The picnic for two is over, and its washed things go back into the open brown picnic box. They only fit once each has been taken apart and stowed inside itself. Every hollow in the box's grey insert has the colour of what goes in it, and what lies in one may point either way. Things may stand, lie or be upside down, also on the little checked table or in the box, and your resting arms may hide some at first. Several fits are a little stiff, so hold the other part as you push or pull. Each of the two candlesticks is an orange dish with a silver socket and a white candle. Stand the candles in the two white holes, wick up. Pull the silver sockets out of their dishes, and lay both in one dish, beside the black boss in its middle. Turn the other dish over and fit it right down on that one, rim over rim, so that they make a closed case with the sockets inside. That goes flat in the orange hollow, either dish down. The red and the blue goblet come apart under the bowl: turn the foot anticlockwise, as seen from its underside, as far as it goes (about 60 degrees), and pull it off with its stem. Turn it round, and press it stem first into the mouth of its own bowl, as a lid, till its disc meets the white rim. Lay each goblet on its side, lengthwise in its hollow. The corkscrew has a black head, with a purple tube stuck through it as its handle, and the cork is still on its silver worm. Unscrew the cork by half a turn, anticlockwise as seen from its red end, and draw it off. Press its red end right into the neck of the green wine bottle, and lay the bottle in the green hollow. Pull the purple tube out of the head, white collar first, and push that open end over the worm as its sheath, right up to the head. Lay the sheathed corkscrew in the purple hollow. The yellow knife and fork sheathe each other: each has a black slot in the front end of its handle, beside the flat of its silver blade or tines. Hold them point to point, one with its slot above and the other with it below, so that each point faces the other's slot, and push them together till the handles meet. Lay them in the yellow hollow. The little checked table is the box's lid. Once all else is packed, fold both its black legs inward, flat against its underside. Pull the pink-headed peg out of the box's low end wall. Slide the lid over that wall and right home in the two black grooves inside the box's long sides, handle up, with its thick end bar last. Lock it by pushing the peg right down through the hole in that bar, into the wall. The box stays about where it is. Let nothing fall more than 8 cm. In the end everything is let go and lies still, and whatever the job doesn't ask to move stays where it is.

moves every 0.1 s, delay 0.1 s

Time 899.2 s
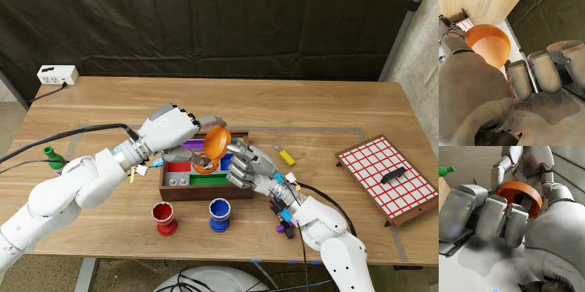C553 R506635357421439491550446432019e578660239 L498641364551577538539440570074e386631265

R511510503
R514512503
R517511503
R518507503
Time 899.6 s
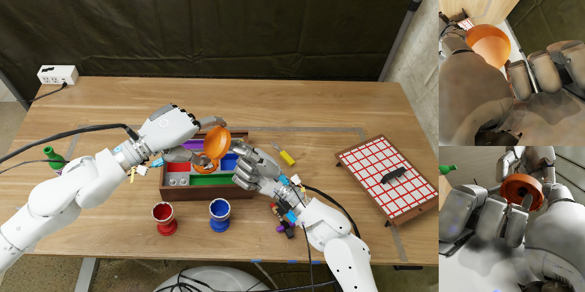C553 R510638358421439490550446432019e579660239 L498641364551577538539440570074e386631265

R527503502
R535502501 L500500501
R526502501
R525503501 L499507504499500504490
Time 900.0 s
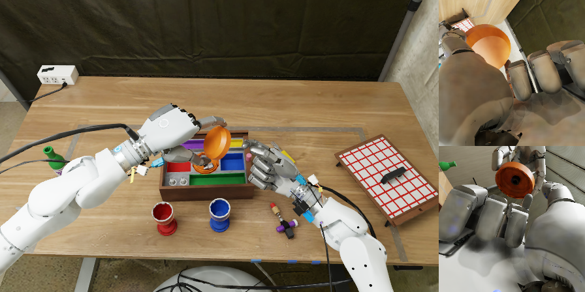C553 R521639358422439490550447432019e583658239 L498641364551577538539440569074e386631265

R530502499 L498513508499500507490
R529503501 L499510507500500505490
R521503501 L498517511499501508490
R515502500 L496527516498501512490
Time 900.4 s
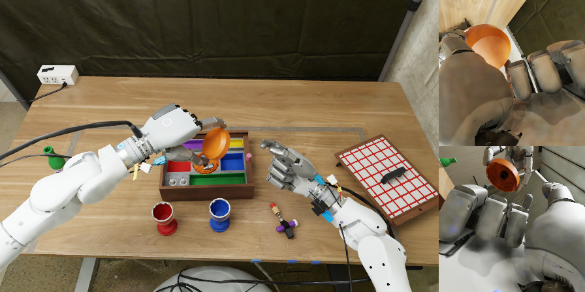C553 R531639358421439490550446432019e587656239 L497645367545581537544444570074e387631268

R512502500 L495523517498500510490
R506502500 L497522516499501510490
L496527517498501513490
L496525517498501512490
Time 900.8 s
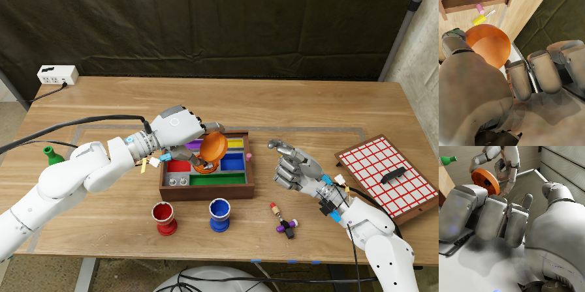C553 R534639359421439491550446432019e588656239 L495656372531589534553454571074e389630274

L497523518499501512490
L497528519498501513490
L498525517498501511490
L497525517498501512490
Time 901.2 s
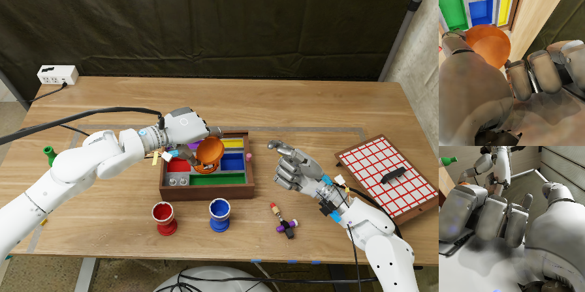C553 R534640358421439491550446432019e588656239 L493667379515594531561466571074e394630283

L496528518498501514490
L498525517498501512490
L499524517498501511490
L497527518498501513490
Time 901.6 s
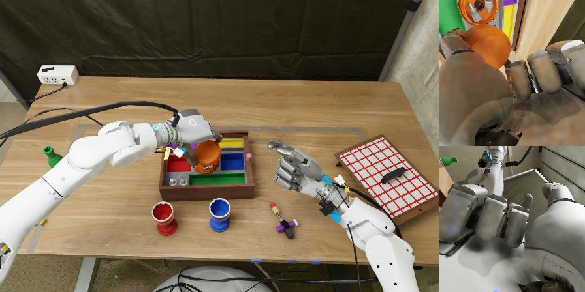C553 R534640358421439491550446432019e588656239 L491678385499596528567480571074e399630291

L497526516498501512490
L499521514499501510490
L499518512499501508490
L499516510499501507490
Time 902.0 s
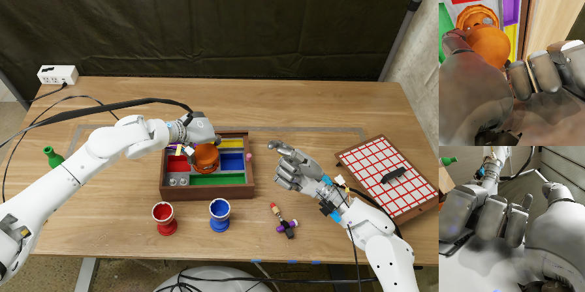C553 R534640358421439491550446432019e588656239 L490688391484595526570492571074e406629298

L499513508499501505490
L500511505499501504490
L500509504
L500508503
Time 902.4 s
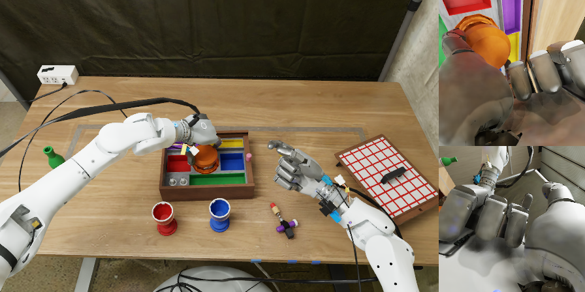C553 R534640358421439491550446432019e588656239 L489693394478594525571498570074e409628301

L500508502500500501490
L500507501
L501506500
L500506501
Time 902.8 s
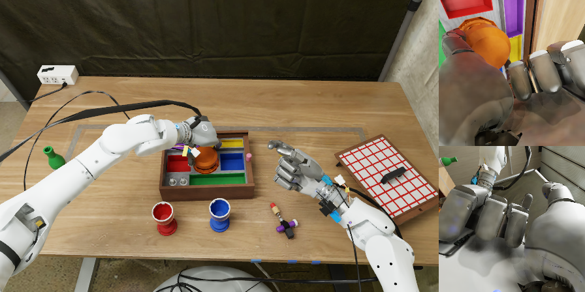C553 R534640358421439491550446432019e588656239 L489695394477594525571499570074e411629302

L500505501
L501503500
hold
hold
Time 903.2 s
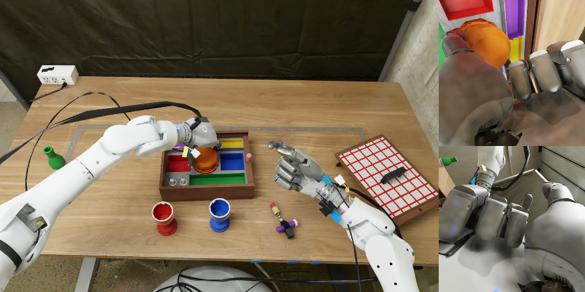C553 R534640358421439491550446432019e588656239 L489697394477594525571499570074e411629302

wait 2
L500504500
L500506500
L500508499
L500509499
L500507499
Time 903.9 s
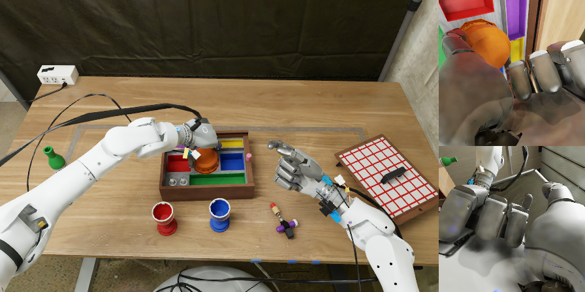C553 R534640358421439491550446432019e588656239 L489698395477594526571498570074e412629302

L500505499
L501504499
L500504499
L500506499
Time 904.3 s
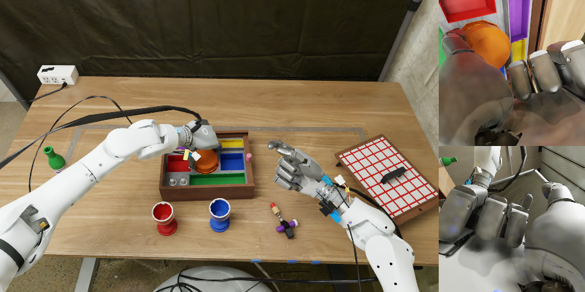C553 R534640358421439491550446432019e588656239 L489700395477594525571498570074e412630302

L499509499
L499509498
L499505498
L500500500
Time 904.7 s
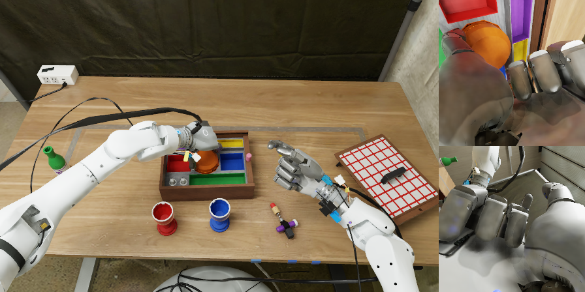C553 R534640358421439491550446432019e588656239 L490701395477594526571498570074e412630302

hold
hold
hold
hold
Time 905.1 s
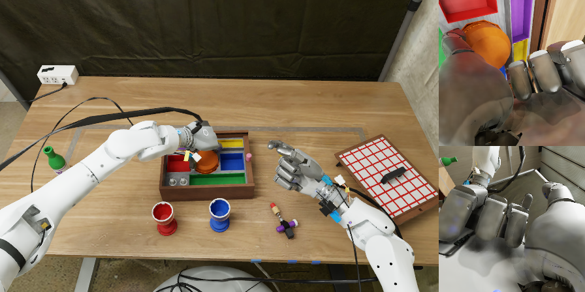C553 R534640358421439491550446432019e588656239 L490701395477594525571498570074e413630302

L500500500500500500517
L500500500500500500517
L500500500500500500516
hold
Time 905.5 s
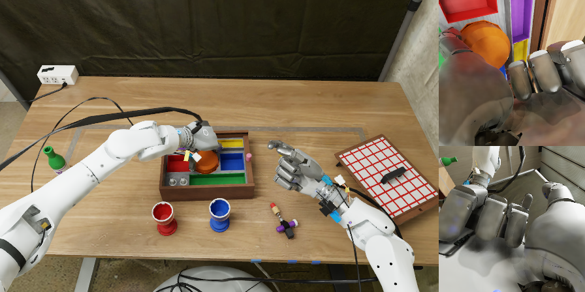C553 R534640358421439491550446432019e588656239 L490701395477594525571498570083e413630302

hold
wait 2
R498503499502501498500 L500496500
R497507497503503496500 L500492500
R493515494505505492512 L500483500
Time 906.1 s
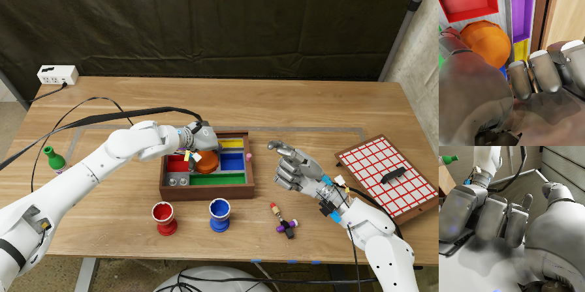C553 R534640358420441491548446431019e588656238 L490701394477594525571499570085e412630302

R490521492507507489512 L498477501
R488525490508508487515 L495476502
R488526490508508487510 L492479503
R488526489509508487514 L482477502
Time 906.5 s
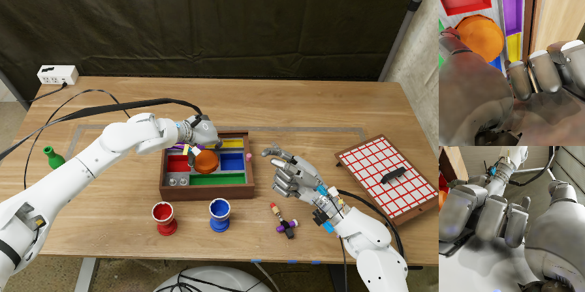C553 R531649356410456494531447421036e586656233 L489694394477594525571499570085e410628302

R488526489509508486510 L475474502
R489524490507507488514 L469472503
R490521491506506491510 L468472503
R491518493506506492505 L469473503
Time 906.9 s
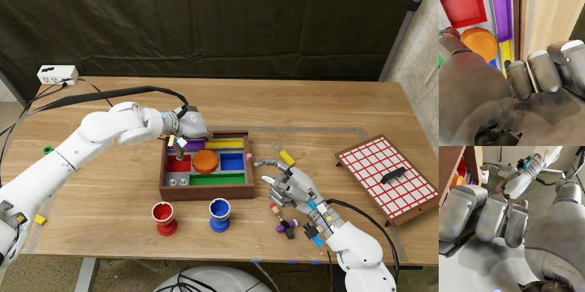C553 R527658352403475499513454412053e583656227 L481684394478594525572499570085e404624301

R492519493506506491510 L469473503
R492518493506506491510 L470472502
R492518493505506491506 L470473502
R491519493506506491509 L470473503
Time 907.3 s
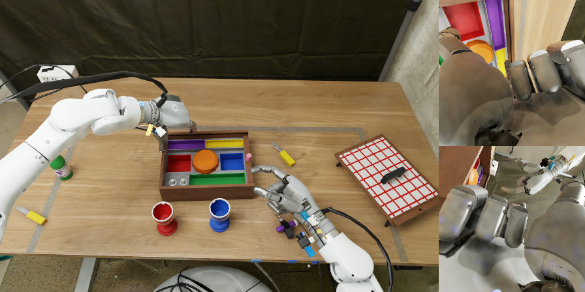C553 R524666350401488506499461408064e579656223 L470675394478594525572499570085e397618299

R490520492507507490509 L469473503
R492518493505505492505 L474477502
R491519492506506491505 L479482502
R490523492509508488505 L484485501
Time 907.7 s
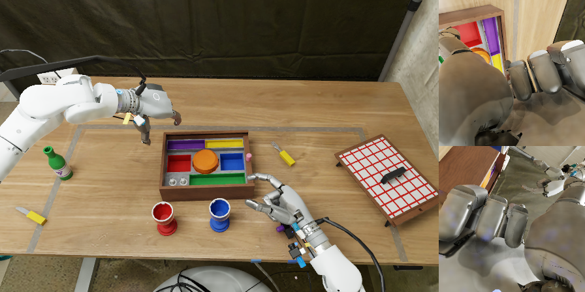C553 R522673347401501514487471405073e575657220 L460666394478594525571498570085e392613297

R488525490508508488500 L490490501
R489523491507507489500 L494495502
R492515493505505492500 L497500501
R493512495504504494500 L498500501
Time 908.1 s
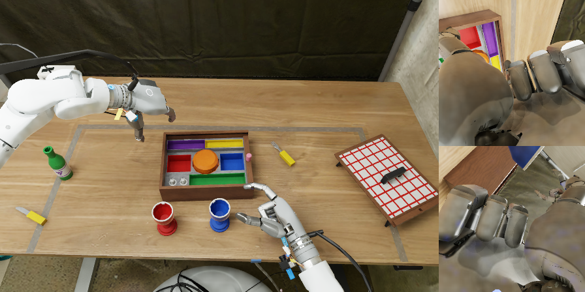C553 R518683344404516524473485405076e570657217 L457663394477594525571498570085e391611297

R495510496504504495500
R495509496504504496500
R495507497503503496500
R495506497503502497500
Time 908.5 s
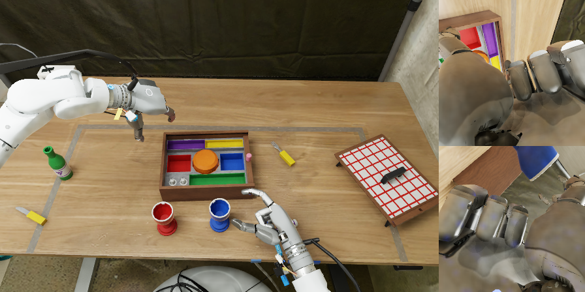C553 R517687343407522530468492406076e567657216 L457663394477594525571498570085e391611297

R497503498
R497504499501502498500
R496503500502502497500
R496503499503502497500
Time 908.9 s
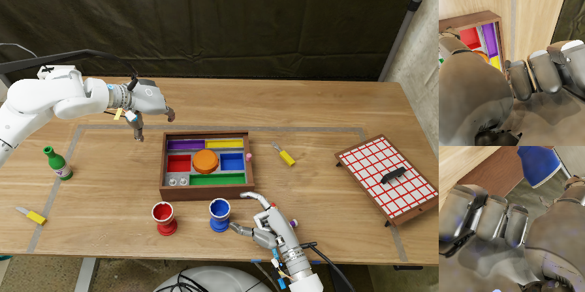C553 R515689342409526533465496406076e566657216 L457663395477594525571498570085e391611297

R498501499
R498499500
R499497500
R499498500
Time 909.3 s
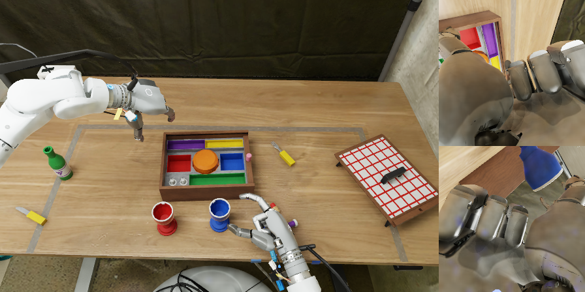C553 R515691341410527535464498407076e565657216 L457663395477594525571498570085e391611297

R499498500
R499498500
R499498501
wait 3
R490503503
R483507505
R485507504
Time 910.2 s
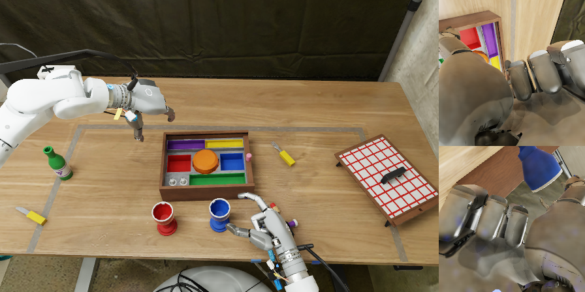C553 R513691342410527535463499407076e564657216 L457663395477594525571498570085e391611297

R489506505
R490506505
R488506504
R493504503
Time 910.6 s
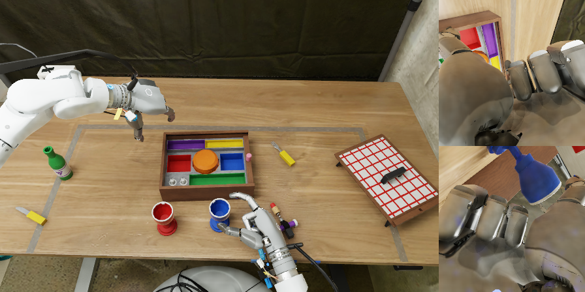C553 R508693343410527535464499407076e561659219 L457663395477594525571498570085e391611297

R495503502
R495504503
R494505503
R495504503
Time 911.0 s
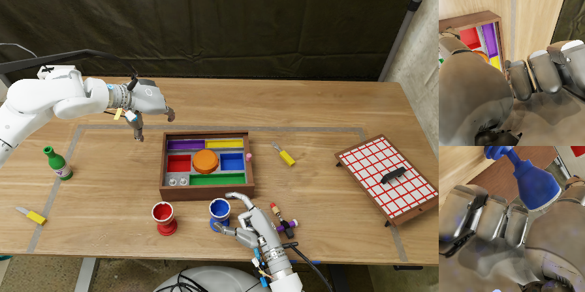C553 R505694344410527535464499407076e560659221 L457663395477594525571498570085e391611297

R495503502
R494504502
R497503501
R499501501
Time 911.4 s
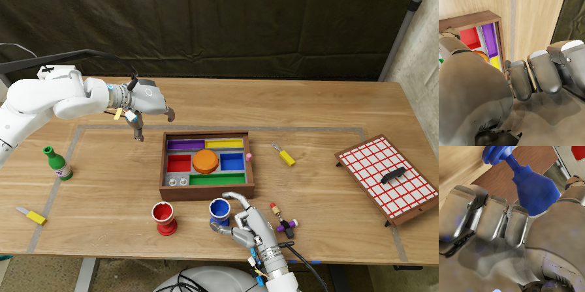C553 R503696345410527535464499407076e559660222 L457663395477594525571498570085e391611297

R500501501500500501460
R500501501500500501460
R500501500500500500460
R501501500499500500460
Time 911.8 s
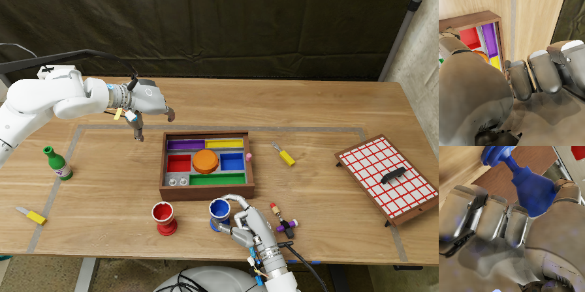C553 R503696345410526535464499407052e559660223 L457663395477594525571498570085e391611297

R501501500499500500460
R501501499500500500460
hold
hold
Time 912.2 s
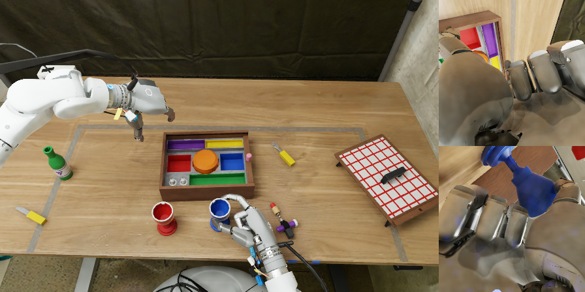C553 R503696345410526535464499407052e559660222 L457663395477594525571498570085e391611296

hold
hold
R500496500 L501499498499500497500
R500491500 L503498496498499495500
R502482500 L504498493495497490500
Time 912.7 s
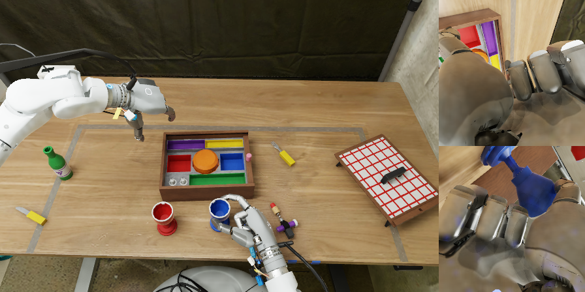C553 R503695345410526535464499407052e559660222 L457662394480595525571497570085e391611296

R503477500 L506498490493496486500
R509479499500500502490 L505498489492495484500
R515482497500500503490 L505498488492495483500
R525483498500499504490 L505499489493495484500
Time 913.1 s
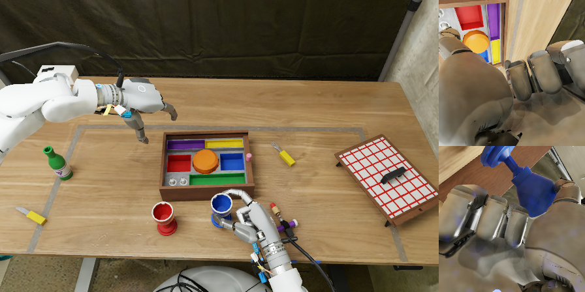C553 R504688345409525534464498407052e560659218 L460660391495598517567490573085e389612294

R530480498501497506490 L504501490493496486500
R526482499501497505490 L503502491494497489500
R523480500501497505490 L503501492494497490500
R523474500501497507490 L504500492494497490500
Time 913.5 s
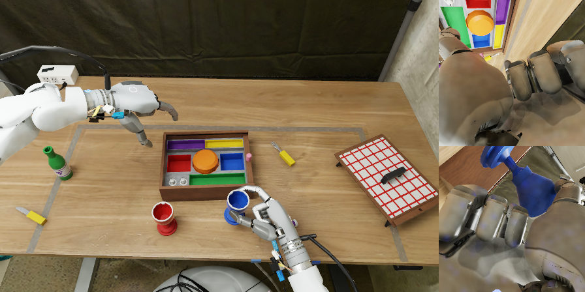C553 R515681344407518531468495405052e567657217 L463658387517598508560484578085e388615290

R526470501501496507490 L504500492494497489500
R516481500501497504490 L502502494496498493500
R512479502501497505490 L502502494496497493496
R511471503500496509490 L505499492495497490500
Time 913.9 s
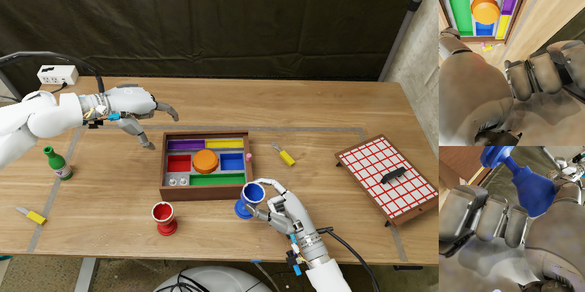C553 R523672345404509527472493404052e573656218 L465657385529596502555481581085e387616287

R515464505501496510490 L505499490494497489500
R509476503502497505490 L503502493496498494500
R503476505501497505490 L503502494496498493500
R500468507501496509490 L506499492496498490500
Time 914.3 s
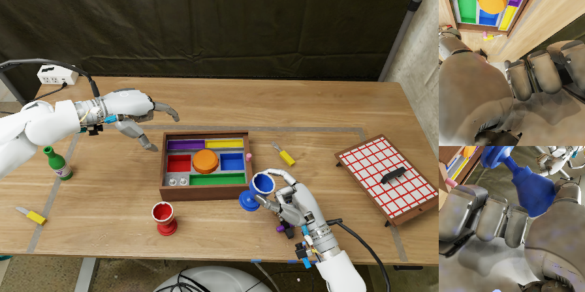C553 R528662346403499522478490403052e576656219 L466656382541591498549480584084e386618285

R499459508502495511490 L505500491494497489500
R498474505501496506490 L503503493496498493500
R492475506501497505490 L503502494496498493500
R488471509501496508490 L505499492495498490500
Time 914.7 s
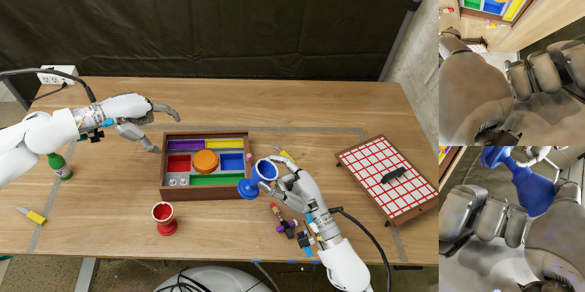C553 R527651348402488517484488402052e578656221 L468654380552585495544478587084e386620282

R485462510502495510490 L506500491494497489500
R490474507501497506490 L504503493496498493500
R486475507501497506490 L504502492496498493500
R481473509501497507490 L505498492495498490500
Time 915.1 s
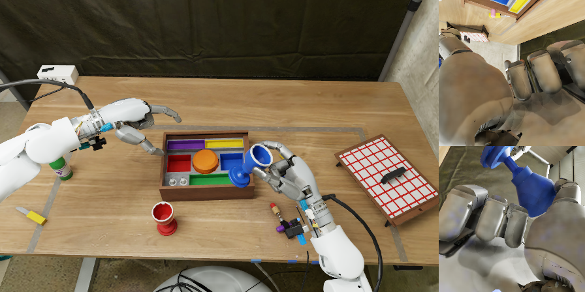C553 R523641351403479512490487401052e577658225 L470653378563578492538478590084e386622279

R476467511502497508490 L506499490494498489500
R485476507502498506490 L505502493496499493500
R483478507501498506490e496504513 L506501492496498492500
R477477510500497506490e493505516 L507497491495497488500
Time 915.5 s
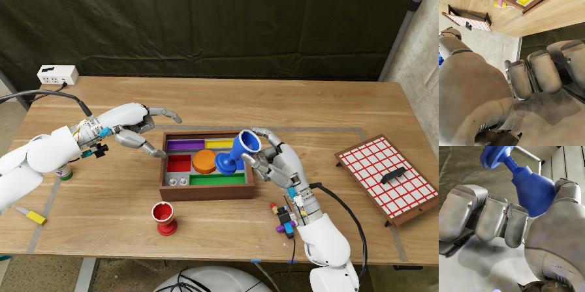C553 R516632355405471509495487401052e574660229 L471652376572569490533479592084e386624276

R472475509501496506490 L507500489494497488500
R478478507502498505490 L509501487493497487500
R481483506501499504490 L511498486492497484500
R488490504 L512499485491496482495
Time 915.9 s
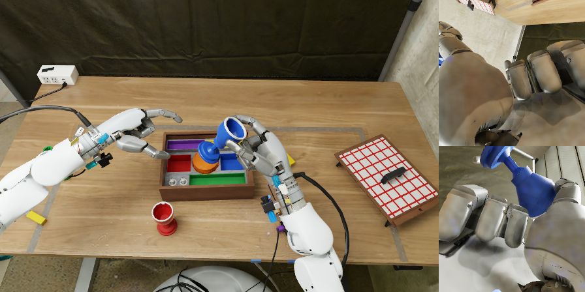C553 R507626358407465506499487401052e571661234 L473650373584554489525480595084e387628272

R495493502 L511499485491496482495
R500496501 L512499484491496482500
R500497501 L512498484491496482500
R500497500 L512498483491497482500
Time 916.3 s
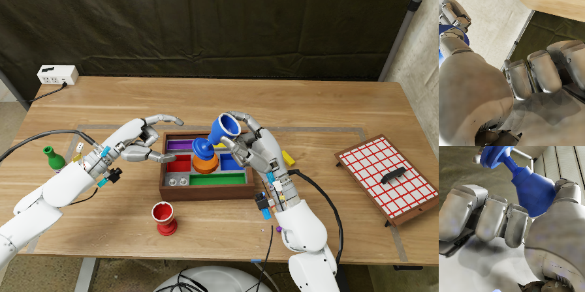C553 R505624358407463505500487401052e569662236 L477648368595530491514486598078e389633266

R500497500 L512498483491497481500
R500498500 L512498484491496481500
L513498484491496482500
L512498484491496482500
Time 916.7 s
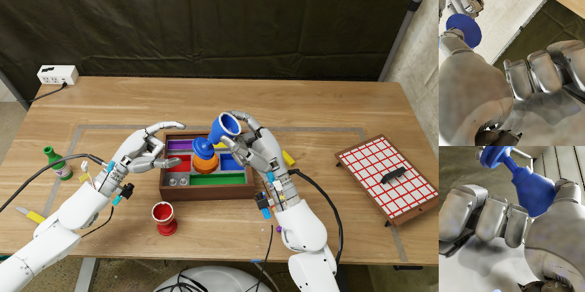C553 R505624358407463505500487401052e569662236 L480645364600504495506495600078e392639260

L511498485492497484500
L509499488494498488500
L507498491495498490500
L506498492496498491500
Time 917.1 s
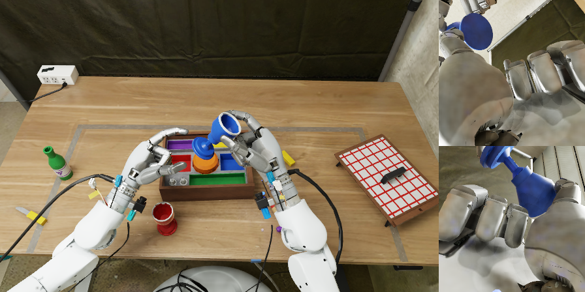C553 R505624358407463505500487401052e569662236 L483644360599487499501503600078e396644255

L507499491496499491500
L506499493496499492500
L505499494496499492500
L505498494496498493500
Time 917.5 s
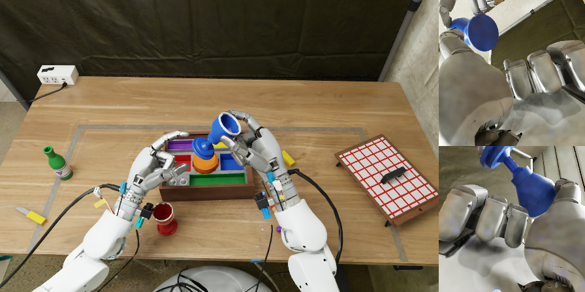C553 R505624358407463505500487401052e569662236 L485643357597475503499508600078e399646252

L504499495498499495500
L503500496
L502501498
L502501499
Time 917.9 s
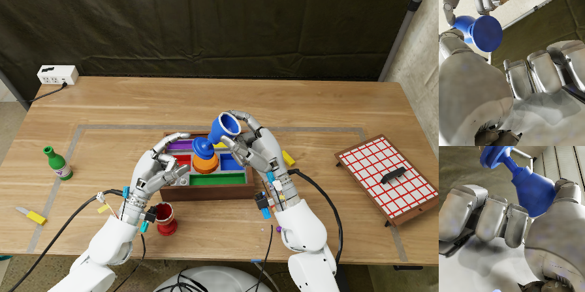C553 R505624358407463505500487401052e569662236 L485643356595470505498510599078e400648250

L502501499
hold
hold
hold
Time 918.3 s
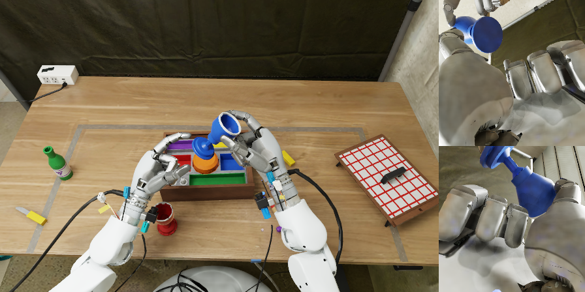C553 R505624358407463505500487401052e569662236 L486643356595469505498510599078e401648250

hold
L506499501
L511498502501501500500
L513496502502502499500
L511496503
L509497502
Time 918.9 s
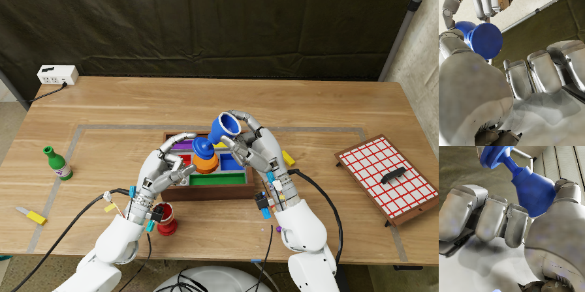C553 R505624358407463505500487401052e569662236 L490643356595469503500509600078e403649251

L506498501
L505497502
L506496502
L507495501
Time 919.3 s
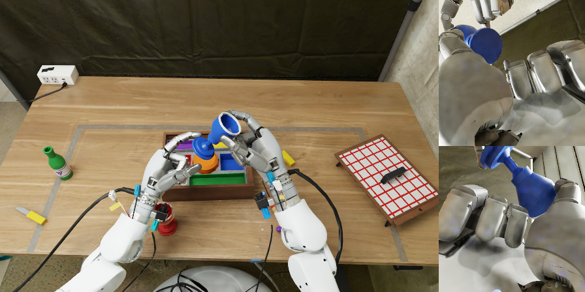C553 R505624358407463505500487401052e569662236 L492643357595469503500509600078e404650252

L506495500
L503496501
L501497501
L500498501501500499460
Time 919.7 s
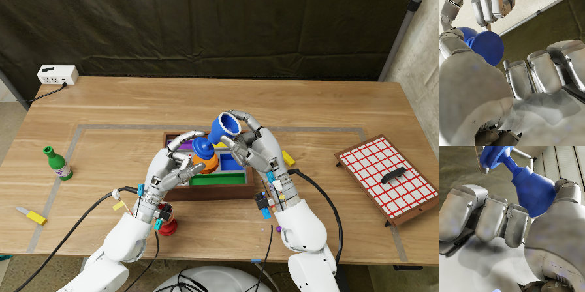C553 R505624358407463505500487401051e569662236 L494642357595469503500509600078e405651252

L500498501501500499460
L500498501501500500460
L500498500501500500460
L500499500501500500460
